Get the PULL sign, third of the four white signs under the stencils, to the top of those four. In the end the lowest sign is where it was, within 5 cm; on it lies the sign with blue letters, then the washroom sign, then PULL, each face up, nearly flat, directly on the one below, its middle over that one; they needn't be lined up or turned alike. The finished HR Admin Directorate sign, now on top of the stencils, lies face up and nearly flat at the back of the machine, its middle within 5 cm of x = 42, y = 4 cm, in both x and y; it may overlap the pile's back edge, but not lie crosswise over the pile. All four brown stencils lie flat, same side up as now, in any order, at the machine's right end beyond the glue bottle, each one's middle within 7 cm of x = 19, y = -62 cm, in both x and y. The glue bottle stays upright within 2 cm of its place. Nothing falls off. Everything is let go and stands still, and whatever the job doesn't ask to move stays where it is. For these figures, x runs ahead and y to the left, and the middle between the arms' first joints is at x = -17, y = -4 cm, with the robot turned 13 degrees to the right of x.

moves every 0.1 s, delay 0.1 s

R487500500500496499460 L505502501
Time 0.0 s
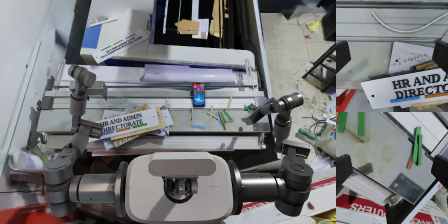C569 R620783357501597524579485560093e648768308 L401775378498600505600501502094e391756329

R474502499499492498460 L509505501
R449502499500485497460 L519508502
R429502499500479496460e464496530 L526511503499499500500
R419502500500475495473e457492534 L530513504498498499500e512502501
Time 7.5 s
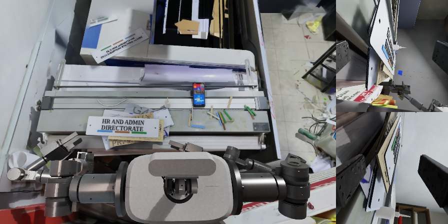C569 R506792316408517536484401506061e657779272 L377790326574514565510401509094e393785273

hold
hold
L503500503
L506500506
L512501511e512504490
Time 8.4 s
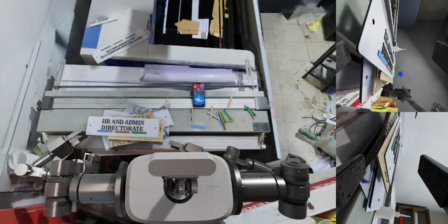C569 R506792316408517536484401506061e657779272 L385790334574513566510401509094e401787272

L518500516e518501502
L513500512e513501499
L509500507500499499500
L505500503500499499460
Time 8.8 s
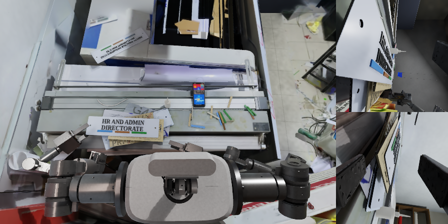C569 R506792316408517536485401506061e657779272 L391790339574512566509401509094e407787274

L501500501500500500460
L500500500500500500460
L500500500500500500460
L500500500500500500460
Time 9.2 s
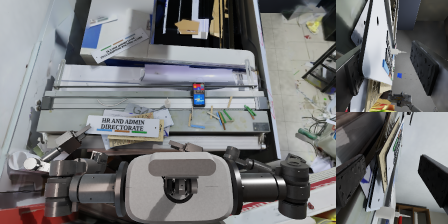C569 R506792316408517536485401506061e657779272 L392791340574513566509401509026e408787274

L500500500501500500474
hold
hold
hold
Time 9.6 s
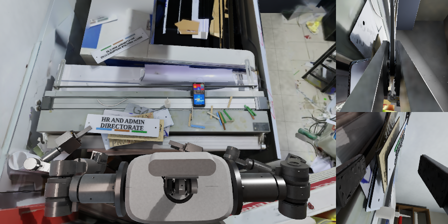C569 R506792316408517536485401506061e657779272 L392791340574512567509401509004e408787274

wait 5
L500495500
L500490500
R496503502501500501494 L500484505
R492507503501500502494 L501479509
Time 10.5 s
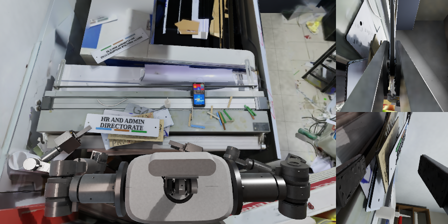C569 R506792317408516537485401506058e656780272 L392787340574513567509401508004e408786276

R486513505502499504500 L502483523501500501497
R481518507503499507500 L503488537
R478517507503500507500 L504491545502500501497
R476514507502500506500 L504494550503499501497
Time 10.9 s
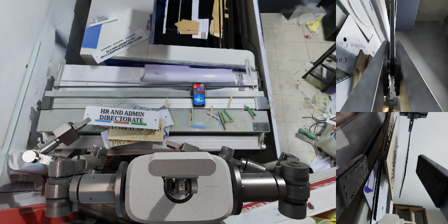C569 R498799319407507537493400503056e649782274 L392781354573513567512401506004e407784285

R475509508501500503500 L504498549502499501497
R475504509 L504500546501500501497
R476501510 L504501543502500501497
R476500509 L504503542
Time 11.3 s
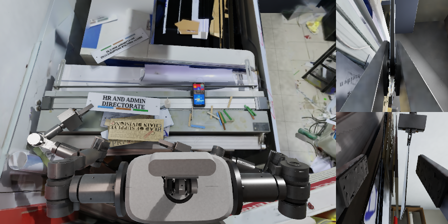C569 R488802322407504537496400502056e639786277 L393781375572512568515401502004e408780295

R476499509 L504504539501500500497
R476499510 L503503537502500501497
R477500509 L502502527
R478500508 L501501518
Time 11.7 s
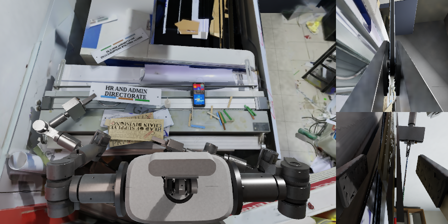C569 R478802326407504537496400502056e630787280 L395783390572512568516401500004e407777301

R484499506 L501500508
R489499504
R495500503500500501460
R499499501501500501460
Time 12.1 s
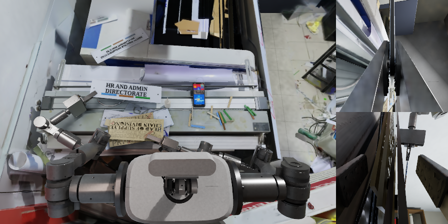C569 R473803328407504537497400502036e624788282 L395783392572512568516401500004e406777303

R500500500501500500464
R500500500500500500473
R500500500500500500473
R500501500500500499473
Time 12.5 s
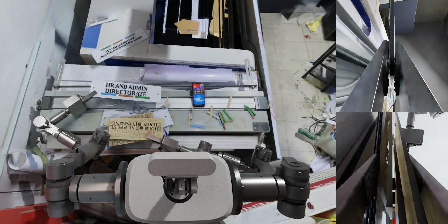C569 R473802328407503537498400501027e624788282 L395783392572512568516401500004e406777303

hold
hold
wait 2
R499497500
R499495500
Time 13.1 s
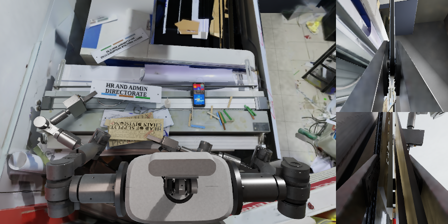C569 R473801328407503537497400501027e624788282 L395783392572512568515401500004e406777303

R500490500
R501485500
R501483500
R500482501
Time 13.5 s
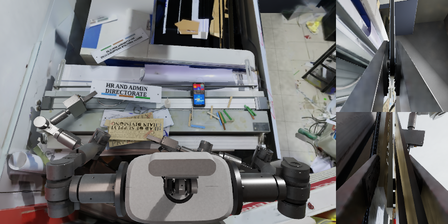C569 R473798328407505537495400502027e624788283 L395783392572512568515401500004e406777303

R499486501
R500490501
R500494501
R500497501
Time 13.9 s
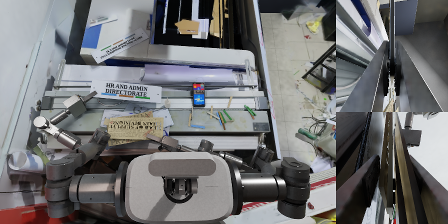C569 R473795328407505537495400502027e625788283 L395783392572512568515401500004e406777303

hold
R500498500
R500498500
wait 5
R508499498500501501490 L500501499500499501497
R517497496500503501490 L501501498
R533496493500506501490 L503502497500498501497
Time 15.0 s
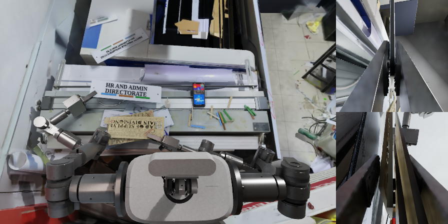C569 R476793328408503539497400501027e629788278 L395783392572512569516401500004e407777302

R546496489500508501490 L502503495500497502497
R556498488500507501490 L503503494500498502497
R562499488500506501490 L503503495501498502497
R568501489500504500490 L503503495501497502497
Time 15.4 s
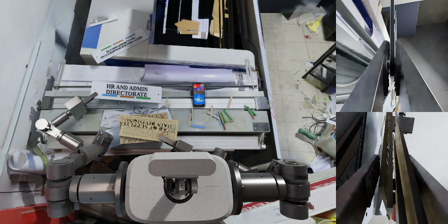C569 R499790324412501548499400500027e645785261 L397784390569513571519402500004e411778301

R571503489499503500490 L503503494500497502497
R573503492 L502504496
R574503493500502499490 L502505498
R576503496 L502506499
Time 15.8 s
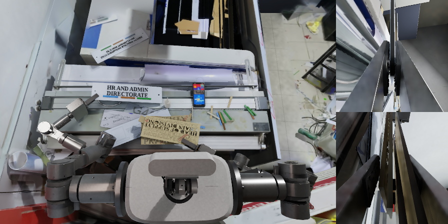C569 R530790320414501551500400500027e670771251 L398785388567514573521402500004e414779299

R577504498 L502506500
R578503500500501499490e545450481 L501506501
R578502501e537451476 L501506501
R577503498500501499490 L501505501
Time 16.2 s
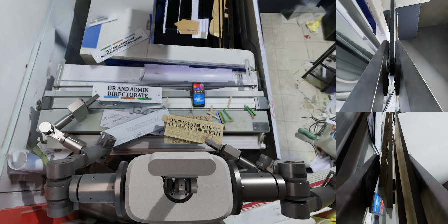C569 R563790320414500552500400500027e690750245 L398788388567514573521402500004e415779298

R578502500 L500504500
R576502501500502499490 L500502500
R574502502500504499490e514465483
R567501507500508499490e507474481
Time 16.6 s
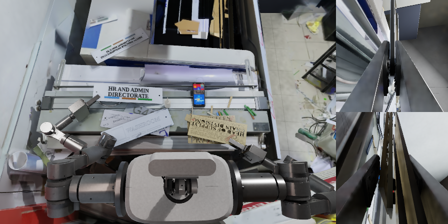C569 R596791321416501555500400501027e700733239 L398789388567514573521402501004e415779298

R560501510500512499490
R552501514499516500490
R546502518499518500490
R536504521499519500490
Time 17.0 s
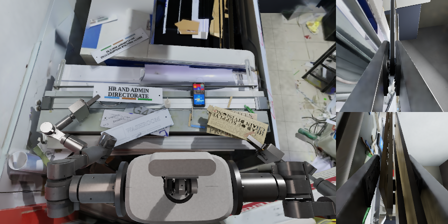C569 R620791328431501572499400500027e701727233 L398789388567514573521402501004e415779298

R526505524499519500490 Le500502495
R514506527498519501490 Le500503495
R505507530498519501490
R502509526498517501490
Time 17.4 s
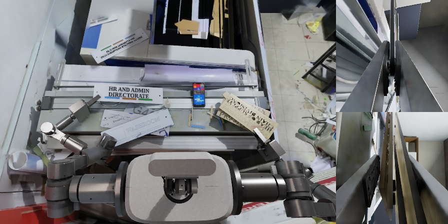C569 R627793341455502589498400502027e696733227 L399789388567514573520402501004e415780297

R502510523499515500490
R501513514499509500490
R500515506498504501490
R500515503
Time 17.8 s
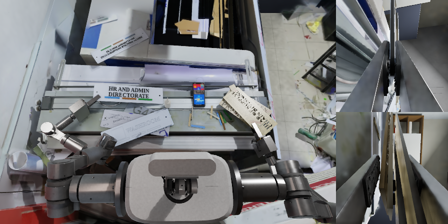C569 R628799347468505595499400504027e689743224 L399789388567514573520402501004e415780297

R500514501499501500490
R500510500
R499507500
R500503500
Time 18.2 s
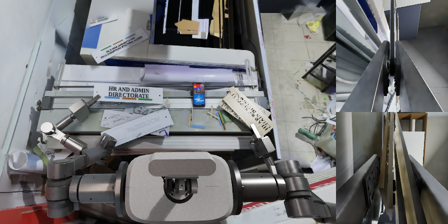C569 R628803347469505595499400505027e687746224 L399789388567514573520402501004e415780297

hold
hold
hold
R500501500499500500519 L502501500
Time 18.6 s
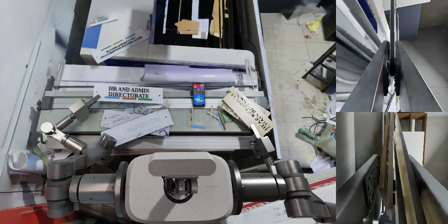C569 R628803347469505595499400505027e687746224 L399789388567514573520402501004e415780297

R500500500499500500519 L504502500
R500500500500500500511 L505502501
L507502501
R500501497 L507502501
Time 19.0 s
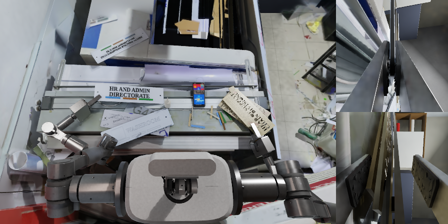C569 R627803347469505595499400505046e687746224 L401790389567514573520402501004e416780296

R501500495 L507501501
R504499488 L507500501
R506500480 L507500501
R510500470 L505501501
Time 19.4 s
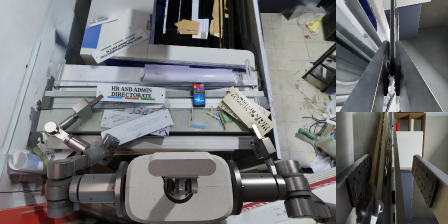C569 R629802343470504595499400504046e688743221 L404790389567514573520402501004e419780296

R512499462 L504501500
R510498458499499499500 L502500500500499501540e501503493
R508497458498498499500 L500500500500500501540e499503493
R489492470495492498479 L500501499500500501540
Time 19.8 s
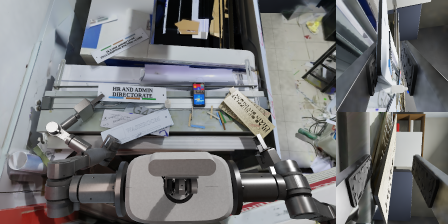C569 R634801326468505595499400505046e692733218 L405790389566515573521402501043e420780295

R471487483493487496479 L500500500501500501540
R457481495492482494494 L500502501497500501537
R445477503490478494500 L500503501492499502516
R441478509490479493500 L499505503486498505500
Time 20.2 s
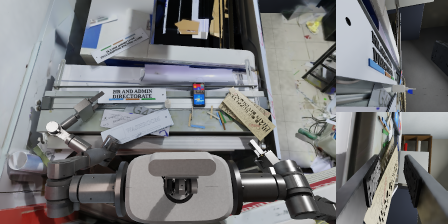C569 R614793322445520581489402517026e699722223 L404791389565520573522403507094e420780296

R439481512491481491500e511496528 L498508504481498507500
R435485518492483491500 L498508503480499510500e496496511
R432490522493485490500 L498509502480499513500e495495512
R431490526494486489500 L496509498483499515500
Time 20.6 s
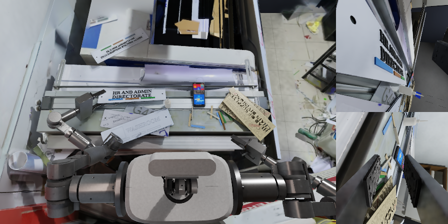C569 R589788328433538564470407523026e697731235 L404795391559550563534413537094e419778300

R414491522489484490500e375662487 L494508495485500515500
R408487516488483492500e312679508 L489505488488500512500
R411486517487483490500e283655552 L483501483491500509500
R425487513488486492500e306609568 L480495480495500505500
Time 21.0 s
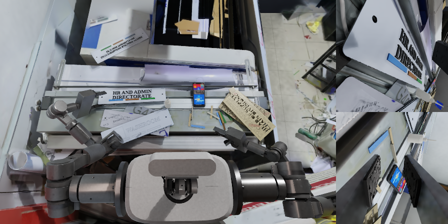C569 R564788337430552548454415526026e665768242 L399797385548571552548430553094e416777304

R438487509489489493500e351565574 L479489479498500503500
R460488503492494497500e412529551 L484489484500500501500
R486491502 L489490489
L494494495
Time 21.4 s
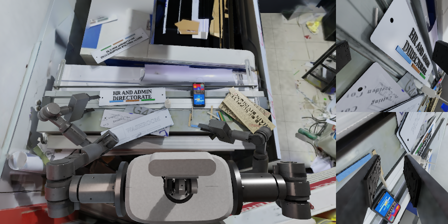C569 R548784339429560537447420529026e626789258 L392793378546573551549431554094e411776304

L498498499
hold
hold
R490501503500498498500 L501499491502502498500
R480501507500497497500 L502497481504504496500
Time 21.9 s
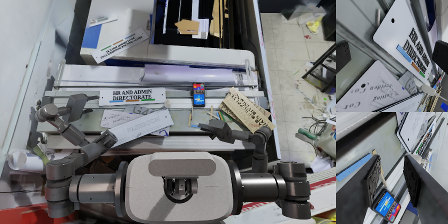C569 R546785339430562535445421528026e623789262 L392792377548571551548430552094e409777303

R460501514499494495500 L504494463506508492500
R444502519498492493500 L505491448509511489500
R436499523499491493500 L506491442510511489500e494508481
R433500524499490492500 L508491439510511488500e494509478
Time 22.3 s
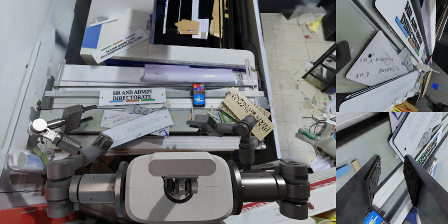C569 R525787347432569526436427524026e608787281 L395788356565557551544418536094e408780296

R432500523499490492500 L515494441508509489500
R432500523499490492500 L522498442506508492500
R432500523498490492500e456467554 L528501443505507492500e512516451
R432500523498490492500e459460553 L530502444505506492500e515516439
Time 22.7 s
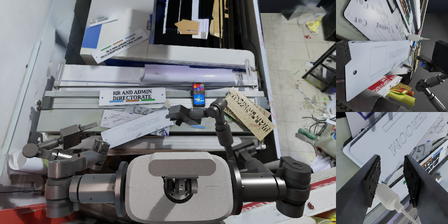C569 R496789356439578514424437516026e586776303 L404787331578541547535409521094e411784284

R435501522499491492500 L531504445504506493500
R438503521499492492500 L531505448504505494500
R447508515499494495500 L531509462503504495500e523504448
R456513511500496497500e475470518 L529512476502504496500e521501450
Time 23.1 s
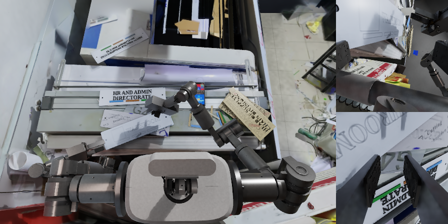C569 R469791364446584505417445508026e569760318 L417789311585530543527405513094e420788265

R466519508e484479512 L527516490500503497500
R473519507 L525517502500502498500
R481515503 L518513504e510498481
R488509501 L512508503500501499500e502499476
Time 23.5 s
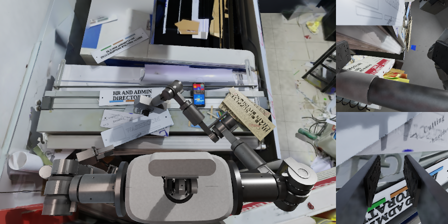C569 R458799367447585504415447507026e562753321 L427795310587527541524404512094e428787254

R494504501 L505505499
hold
hold
hold
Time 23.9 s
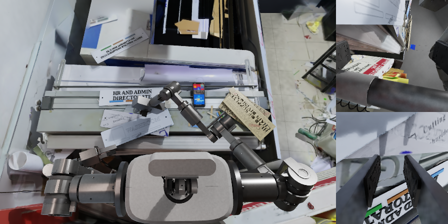C569 R456800367447585504415447507026e560753320 L429796309588526540524404511094e428787250

R500504500 L500500501
R499509499500500501500 L500500502
R499510499 L499501504
R500511498 L498502506500500501500e491501492
R500508499 L496501509500502502500e485502494
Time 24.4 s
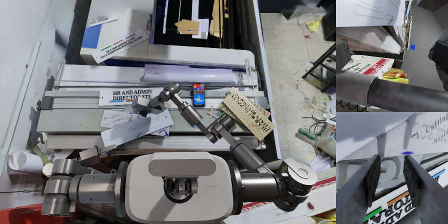C569 R456803367447584505416446506026e560753320 L428797311588527540524404511094e426787251

R500505499e504499504 L494501510500504502500
Re505498506 L491500515499506503500
L490499518499508503500
L490499519499509504500
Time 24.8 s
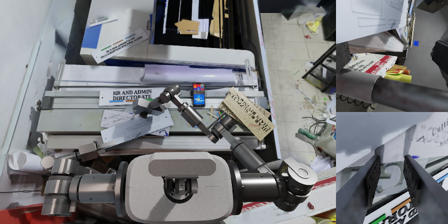C569 R456805366447585504416447506026e561754320 L425797317590530531529405510094e417788254

L489499519499509504500e468501520
L490499520500509504500e467499520
L491499520499510505500
L492499520499509505500
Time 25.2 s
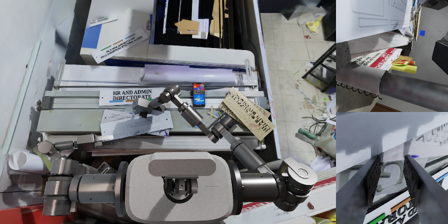C569 R456805367446584505416446506026e562754320 L421797325591537517536407507094e405788264

L493499520500509504500
L495499514500507503500
L497499509500504502500e483497506
Re503498505 L499499505e488499499
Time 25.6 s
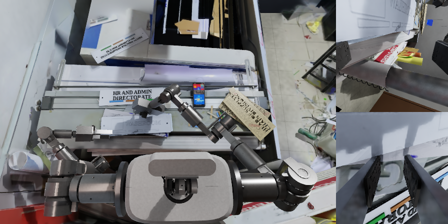C569 R456805367446584505416446506026e562754320 L419796331591541508541409504094e398787272

Re503498505
hold
hold
hold
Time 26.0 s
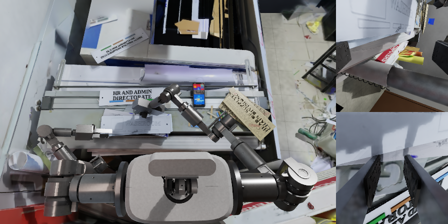C569 R456805367446584505416446506026e562753321 L418796332591542508542409503094e396786272

hold
hold
hold
hold
